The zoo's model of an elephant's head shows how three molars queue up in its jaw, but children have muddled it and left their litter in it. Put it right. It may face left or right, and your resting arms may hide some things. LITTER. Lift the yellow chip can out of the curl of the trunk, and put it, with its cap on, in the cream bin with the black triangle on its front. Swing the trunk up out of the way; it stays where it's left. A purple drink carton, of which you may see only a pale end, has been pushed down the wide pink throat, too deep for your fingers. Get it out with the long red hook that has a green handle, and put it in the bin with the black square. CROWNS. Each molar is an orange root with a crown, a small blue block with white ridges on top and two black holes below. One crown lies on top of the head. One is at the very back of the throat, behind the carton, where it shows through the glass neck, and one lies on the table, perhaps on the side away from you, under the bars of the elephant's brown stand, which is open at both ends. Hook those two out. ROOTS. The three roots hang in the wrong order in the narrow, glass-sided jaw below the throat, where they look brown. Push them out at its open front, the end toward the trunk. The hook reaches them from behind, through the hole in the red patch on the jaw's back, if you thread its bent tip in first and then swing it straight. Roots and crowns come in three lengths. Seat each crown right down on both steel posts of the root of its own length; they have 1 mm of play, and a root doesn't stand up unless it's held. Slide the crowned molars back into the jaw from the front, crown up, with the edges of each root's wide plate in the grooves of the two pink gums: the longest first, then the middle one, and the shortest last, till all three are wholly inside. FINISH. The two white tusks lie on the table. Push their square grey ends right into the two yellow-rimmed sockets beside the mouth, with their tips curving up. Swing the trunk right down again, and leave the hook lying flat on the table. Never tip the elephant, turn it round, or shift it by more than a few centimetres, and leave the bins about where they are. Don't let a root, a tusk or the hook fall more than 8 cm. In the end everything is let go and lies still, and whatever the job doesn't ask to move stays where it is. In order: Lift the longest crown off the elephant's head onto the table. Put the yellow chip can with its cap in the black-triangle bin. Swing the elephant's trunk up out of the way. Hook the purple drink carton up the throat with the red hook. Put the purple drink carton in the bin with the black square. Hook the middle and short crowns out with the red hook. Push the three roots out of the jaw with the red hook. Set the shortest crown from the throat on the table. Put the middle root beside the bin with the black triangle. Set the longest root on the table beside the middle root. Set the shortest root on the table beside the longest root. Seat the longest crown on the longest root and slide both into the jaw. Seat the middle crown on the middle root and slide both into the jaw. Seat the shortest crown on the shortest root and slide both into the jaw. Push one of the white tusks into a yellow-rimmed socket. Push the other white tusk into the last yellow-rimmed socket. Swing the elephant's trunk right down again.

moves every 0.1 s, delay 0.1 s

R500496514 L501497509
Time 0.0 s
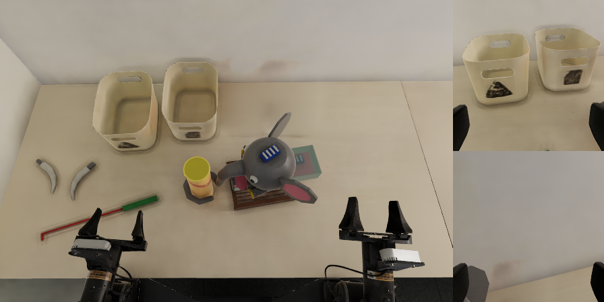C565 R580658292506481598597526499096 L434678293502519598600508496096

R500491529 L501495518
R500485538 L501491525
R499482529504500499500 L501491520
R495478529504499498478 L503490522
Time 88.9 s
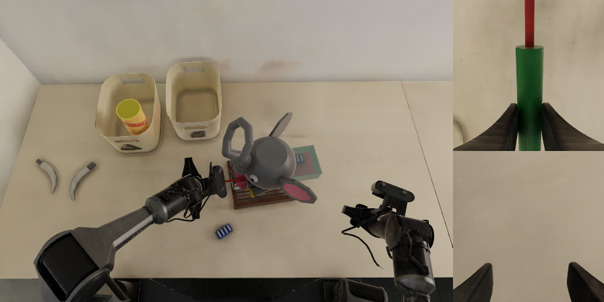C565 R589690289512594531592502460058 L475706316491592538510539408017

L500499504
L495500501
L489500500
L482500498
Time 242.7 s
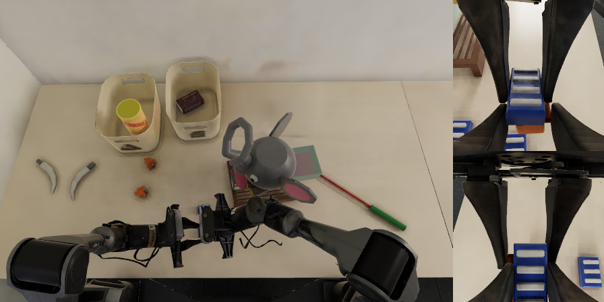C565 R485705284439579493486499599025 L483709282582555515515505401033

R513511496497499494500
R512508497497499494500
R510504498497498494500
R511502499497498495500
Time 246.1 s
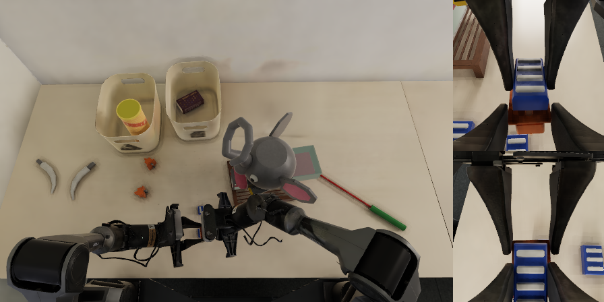C565 R487705284444582490485502599025 L483709282583554516516505401033

R498502501
R500503500
R501504500
R502504499
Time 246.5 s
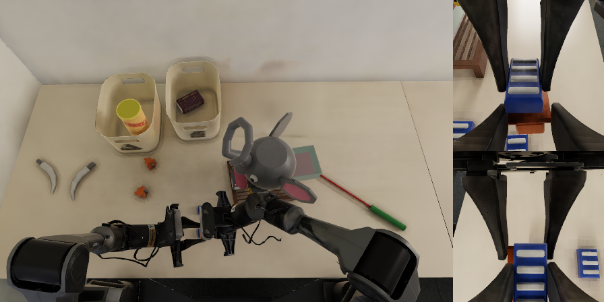C565 R486704285443582491486502599025 L483709282583554516516505401033

R502504499
R501504499
R501504499
R501503499
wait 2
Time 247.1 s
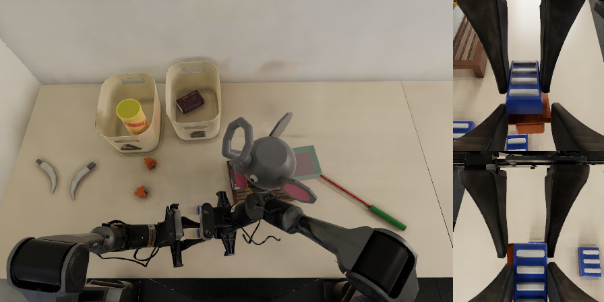C565 R486705285444582490486502599025 L483709282583554516516505401033

hold
R501500499
R501500498
R501501498
R501502497
R501502498
R501503498
R502503498
R502503498
R501503499
R501502499
hold
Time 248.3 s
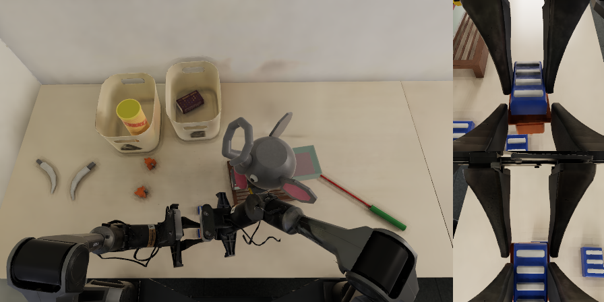C565 R487705284444582490485502599025 L483709282583554516516505401033

hold
hold
L501500500500500500490
L501499500500500500504
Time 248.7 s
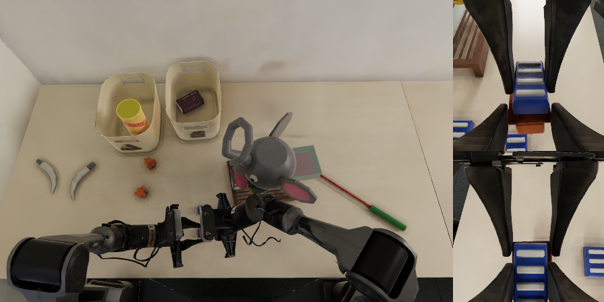C565 R487706284444582489485503599025 L483709282582554516516505401033

R500502500 L500499501
R499504500
R499506501
R499507501
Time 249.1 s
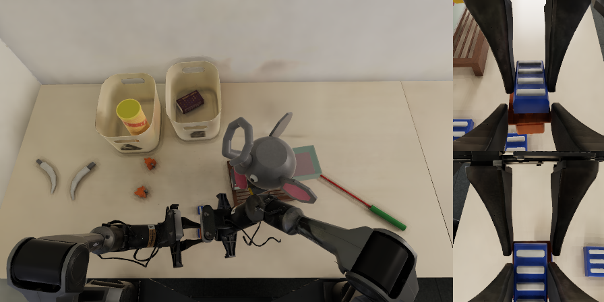C565 R487706284444582489485503599025 L483709282582555516515505401033

R499508500
R499508500
R500506500
R500504500 L501499501500500500490
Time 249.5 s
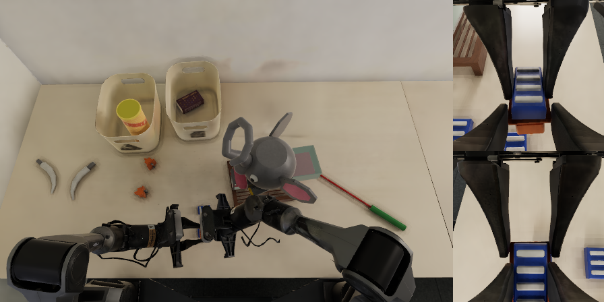C565 R486708284444582489485503599025 L483709282582555516516505401033

R501502500
R501502500 L501499501501500500504
R501502500
R501502500
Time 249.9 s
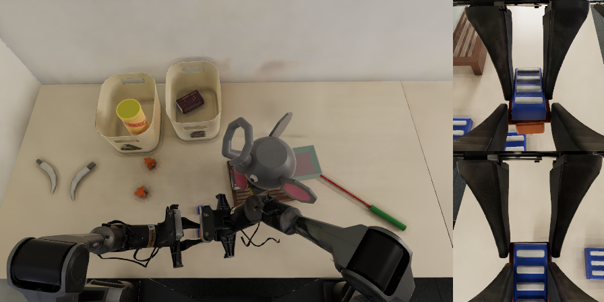C565 R486708284444582489485503599025 L483709282582555515516504401033

R501502500
R500502500
hold
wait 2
R500501500500500499514
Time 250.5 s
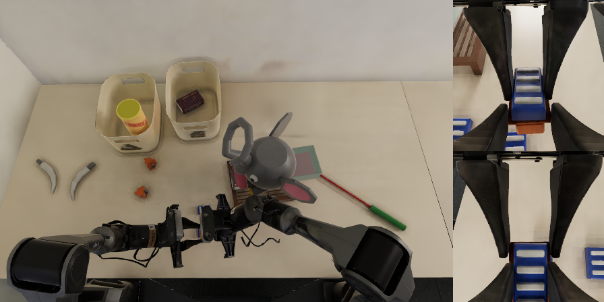C565 R486708284444582489485503599025 L483710282582555515515505401033

R500501500500500499514
R500500500500499500508
hold
R499497501
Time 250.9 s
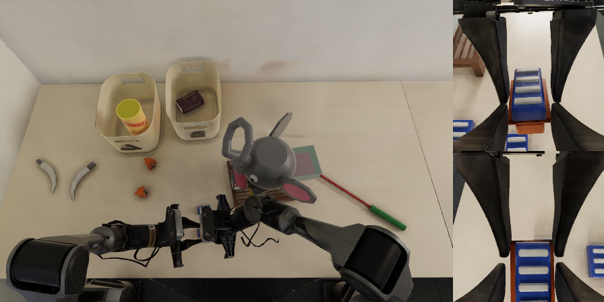C565 R487709284445583489485503599038 L483709282582555516515506401033

R499497501
R507487502
R514477503
R521469495
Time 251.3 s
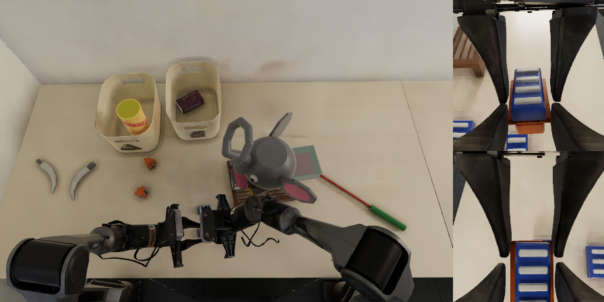C565 R487706284444582490485502599038 L483709282582555516515506401033

R526467487
R526472484 L499500500499500500490
R518483489 L500501515500500498490
R510493494 L501502529500500496504
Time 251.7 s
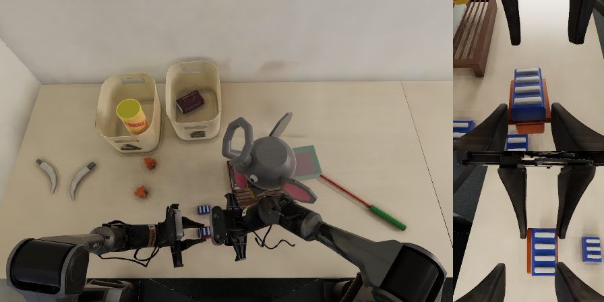C565 R493697281443582490484501599038 L483709283582555516516506401033

R506498498 L501503533500501495500
R505499499 L501504535501501495500
R504499499 L502504536501502495500
R504499499 L502504533500502495500
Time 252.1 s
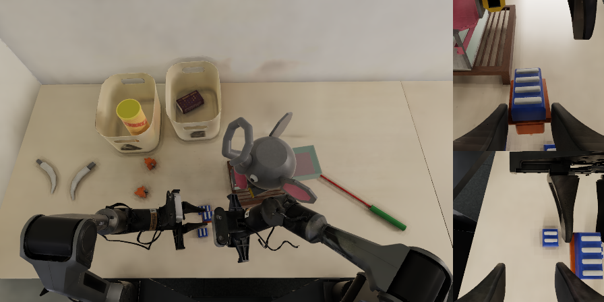C565 R494696280444582490484501599038 L484709295585550517517506402033

R503499499 L501504535500502495500
R502499499 L501504536499501495500
L501504533499501495500
L503504529499501495500
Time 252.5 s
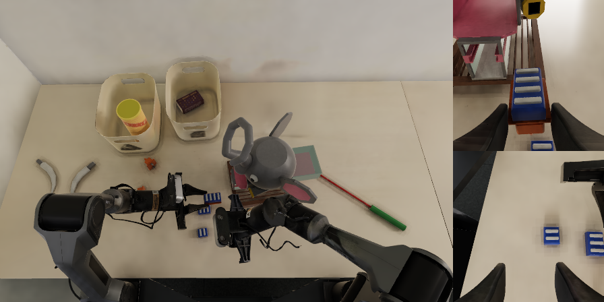C565 R495696280444582489484502599038 L485710308588544517516507401033

L503504524499501496500
L503504520499501497500
L503504516499500497500
L503504513
